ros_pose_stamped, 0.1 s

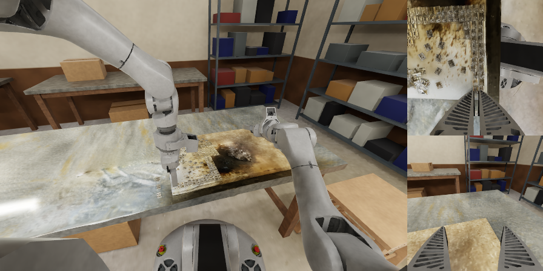R 519 -248 112, 91 -2 -42, -1 -100 2, 119. L 198 139 45, 0 0 -100, -97 -26 0, 9. Base. Camera -235 24 547, 84 0 -55, 0 -100 0
right_pose: {position: {x: 0.5191, y: -0.2483, z: 0.1118}, orientation: {x: 0.844, y: -0.001, z: 0.536, w: 0.011}}
right_gripper: {position: 0.1190}
left_pose: {position: {x: 0.1983, y: 0.1388, z: 0.0455}, orientation: {x: -0.793, y: 0.609, z: 0.003, w: 0.000}}
left_gripper: {position: 0.0087}
base: {forward: 0.0000, left: 0.0000, turn_left: 0.000}

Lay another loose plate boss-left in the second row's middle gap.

right_pose: {position: {x: 0.5190, y: -0.2483, z: 0.1116}, orientation: {x: 0.844, y: -0.001, z: 0.536, w: 0.011}}
left_pose: {position: {x: 0.1989, y: 0.1384, z: 0.0453}, orientation: {x: -0.793, y: 0.609, z: 0.002, w: 0.000}}
left_gripper: {position: 0.0073}
base: {forward: -0.0001, left: 0.0000, turn_left: 0.000}
